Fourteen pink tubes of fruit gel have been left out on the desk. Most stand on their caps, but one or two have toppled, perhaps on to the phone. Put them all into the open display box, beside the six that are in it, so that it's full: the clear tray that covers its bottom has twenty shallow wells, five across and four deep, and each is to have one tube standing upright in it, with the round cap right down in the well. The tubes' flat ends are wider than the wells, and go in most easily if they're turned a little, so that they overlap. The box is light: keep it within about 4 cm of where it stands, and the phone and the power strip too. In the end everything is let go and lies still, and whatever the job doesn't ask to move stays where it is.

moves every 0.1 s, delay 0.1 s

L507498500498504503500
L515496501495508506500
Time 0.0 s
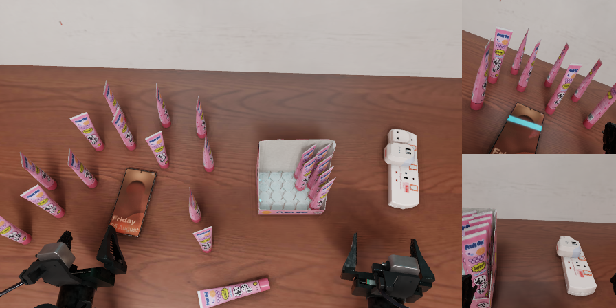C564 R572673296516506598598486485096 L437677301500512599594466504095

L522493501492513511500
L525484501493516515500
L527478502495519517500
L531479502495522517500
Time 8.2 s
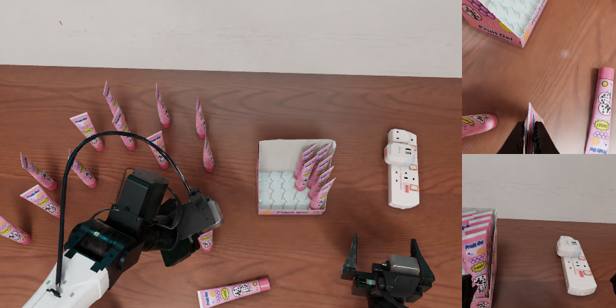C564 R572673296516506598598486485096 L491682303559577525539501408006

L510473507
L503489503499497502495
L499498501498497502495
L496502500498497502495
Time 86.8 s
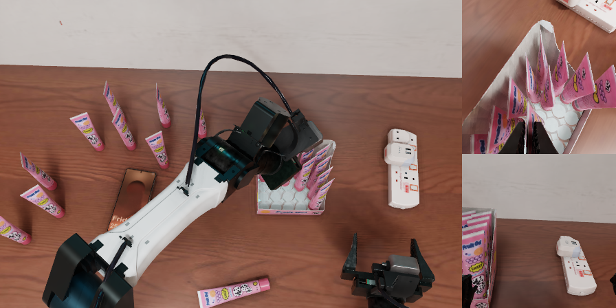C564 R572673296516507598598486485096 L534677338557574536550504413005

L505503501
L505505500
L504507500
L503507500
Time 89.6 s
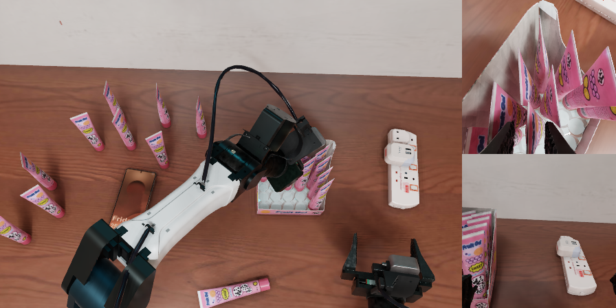C564 R572673296516507598598486485096 L537686340557575535549504413019

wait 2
L495493497
L490485494
L485471491
L480455489
L473443493505500497514
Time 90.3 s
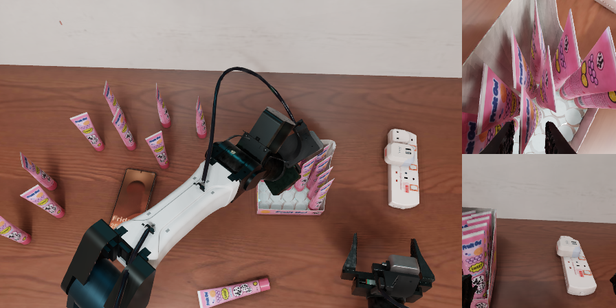C564 R572673296516507598598486485096 L535688337554578532549502413020

L465440499508500496514
L462450502507500497507
L458468503505501498500
L457480504504502499500
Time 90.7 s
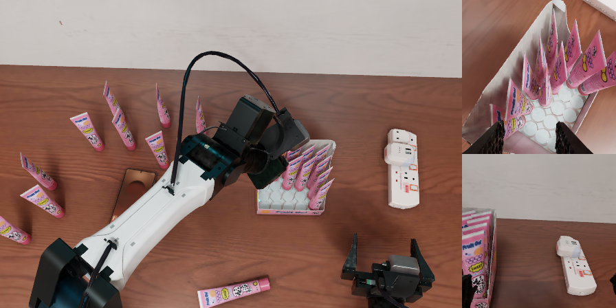C564 R572673296516507598598486485096 L526675338554576536551505414033

L454484504504502499500
L465481502504502498500
L467478501505503498500
L465477502505504497500
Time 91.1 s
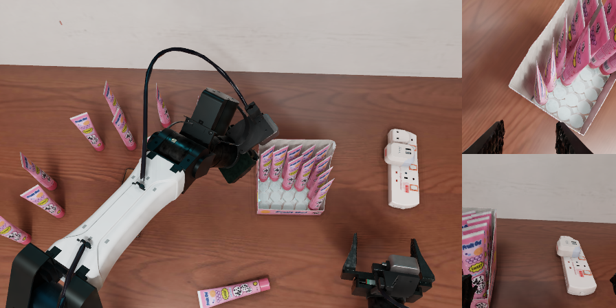C564 R572673296516507598598486485096 L513676341552577537553506415033

L457479503505503498500
L465480501505503498500
L467480500505504498500
L466481500505504498500
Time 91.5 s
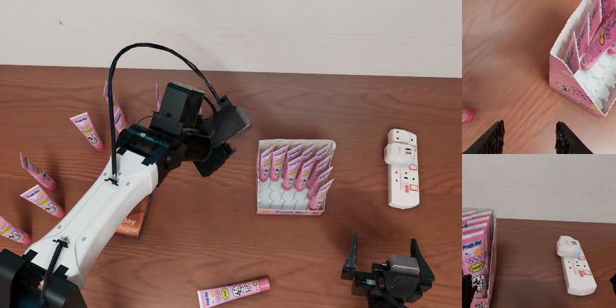C564 R572673296516507598598486485096 L501675344552576539553507416033

L458481502505503498500
L467481500505503498500
L469480499506504498500
L467481499506504498500
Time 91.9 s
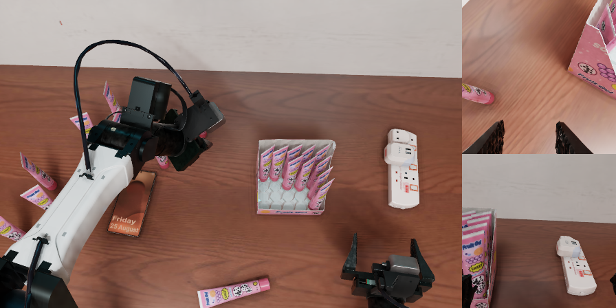C564 R572673296516507598598486485096 L489675347552576540554508416033

L459481501506504498500
L468481499505504498500
L470481499506504498500
L469481501506504498500
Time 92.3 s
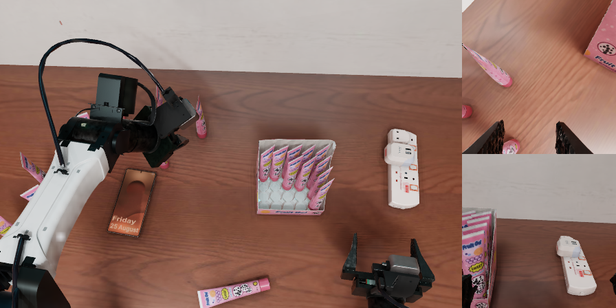C564 R572673296516507598598486485096 L477675349551575541554509416033

L463481503506503498500
L472481503506503498500
L483487505505504498500
L490493506503504498500
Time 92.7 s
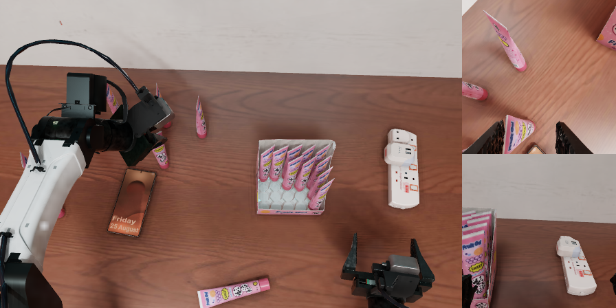C564 R572673296516507598598486485096 L466676350551575542555510417033

L490498508502503498500
L490500508501502498500
L493494506502502498500
L495492506502502498500
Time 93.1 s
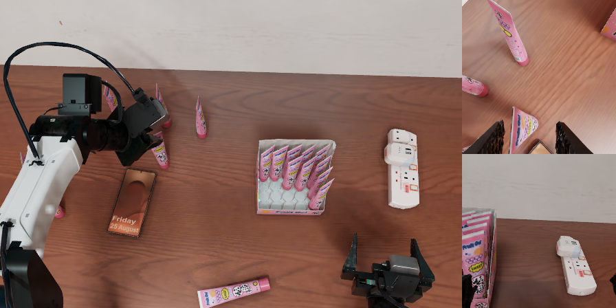C564 R572673296516507598598486485096 L463680352552576540554508416033

L496491506502501498500
L496493506502501498500
L496494506
L495494506502501498500
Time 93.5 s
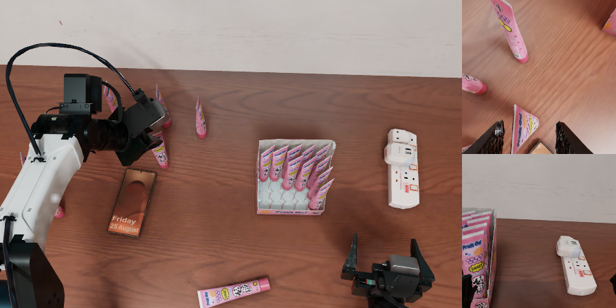C564 R572673296516507598598486485096 L463681352552576539554507416033

L495494507
L496492506502501498500
L497489506503501498500
L497486506504501498500
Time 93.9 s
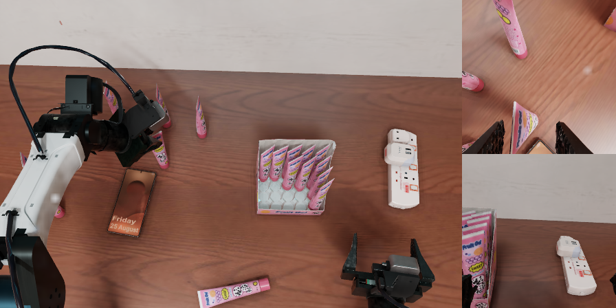C564 R572673296516507598598486485096 L462684352551577538554505416033

L497485506504501498500
L497485506504501498500
L497485506504501498500
L497485506504501498500
L497485506504501498500
L498489504503501498500
L500494501
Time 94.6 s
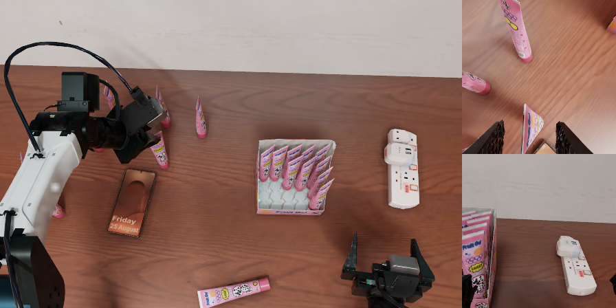C564 R572673296516507598598486485096 L462682354552576540554507416033

L501497499
L501497499
L500497499
L500498499
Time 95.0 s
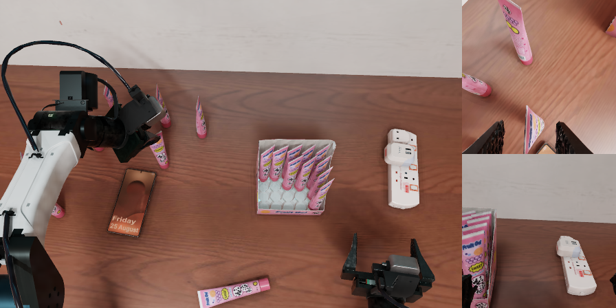C564 R572673296516507598598486485096 L462681354553575540553506416033

L500498499
L500498499
L500498499
L500498500
L500498500
L500498500
L500498500
L500498500
L500498500
L500498500
L500498500
L500498500
L500498500
L500498500
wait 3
L498505501499500500500
L497512503498500500500
L497518503496499500500
L498525503494499500500
L499524502494500500500
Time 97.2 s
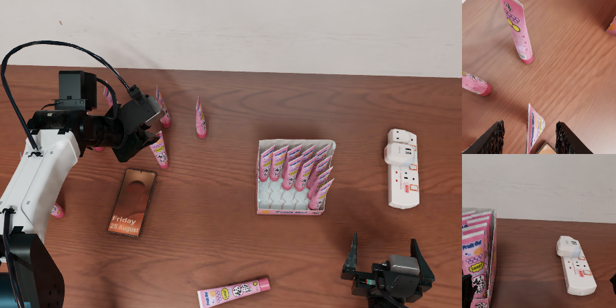C564 R572673296516507598598486485096 L461682354553575539554505416033

L499521502495500500500
L499514502
L499510501
L500508500
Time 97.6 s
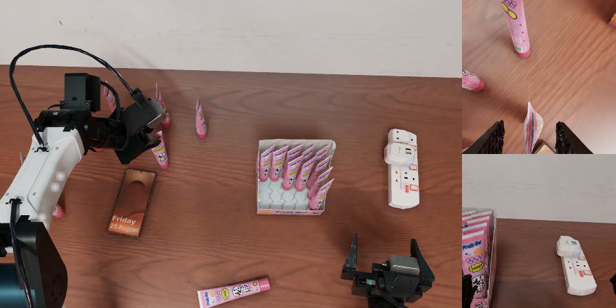C564 R572673296516507598598486485096 L461687355553577536554502416033

L500507500
L500508500499500500467
L500507500499500500467
L500508500498499500489
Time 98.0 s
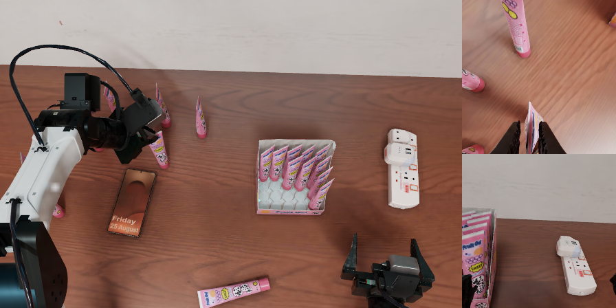C564 R572673296516507598598486485096 L461687355553577536554502416008

L500508500
L500507500
L500508500
L500499500
L500490500
L505476498
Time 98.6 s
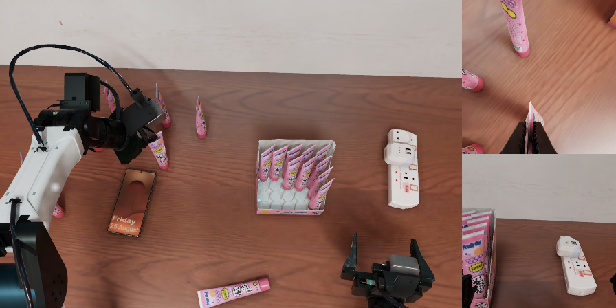C564 R572673296516507598598486485096 L461686354553577535554501416004

L510465496
L513466495
L513466495
L512474496503500501497
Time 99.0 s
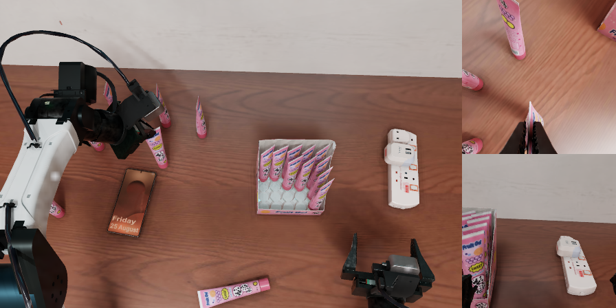C564 R572673296516507598598486485096 L462679353554578533554499416004

L508482498503500501497
L505489499
L505492498
L504492498
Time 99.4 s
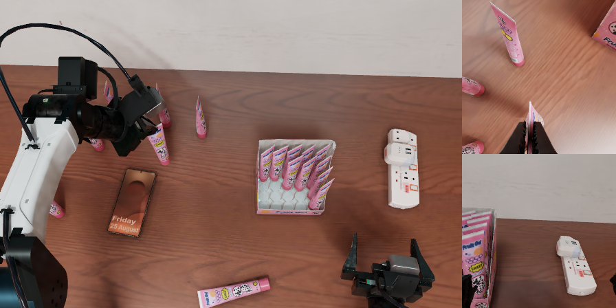C564 R572673296516507598598486485096 L463675353554577534554500416004

L504492498
L504492498
L504492498
L504492498
L504492498
L503495499
L501498500
hold
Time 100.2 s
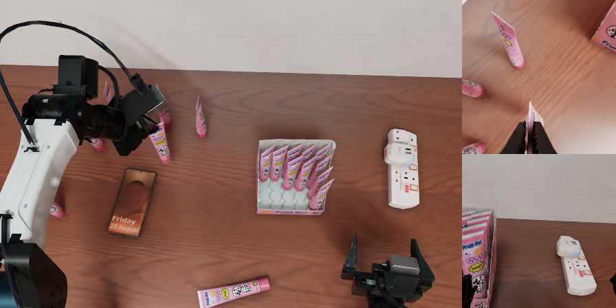C564 R572673296516507598598486485096 L464673352553577535554501416004

hold
L509499495
L517498490
L528497482
L533500476500499499497
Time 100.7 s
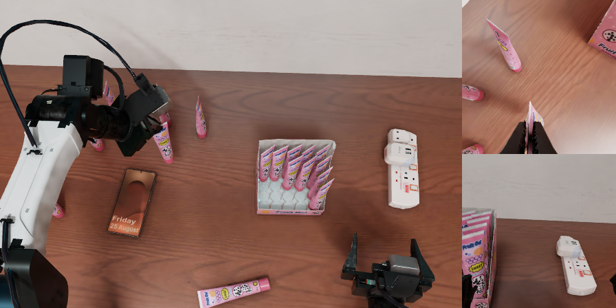C564 R572673296516507598598486485096 L468671351553577536553503415004

L533504475
L532506474497498499497
L531506475497497500497
L531507475497497500497
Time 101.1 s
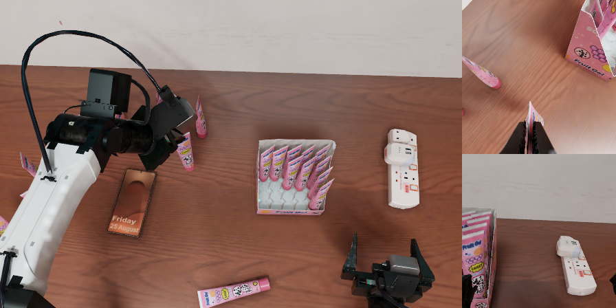C564 R572673296516507598598486485096 L480668343555575537552504414004

L521508482497497500497
L520508483497497500497
L523509482497497501497
L531508477497498501497
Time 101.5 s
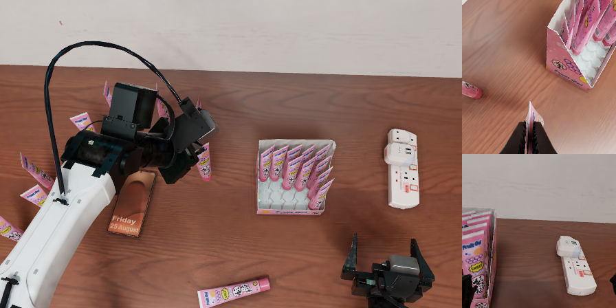C564 R572673296516507598598486485096 L490666336556574537551504414004

L522507483497497501497
L520508484498496501497
L522509483498496501497
L529509478498497501497
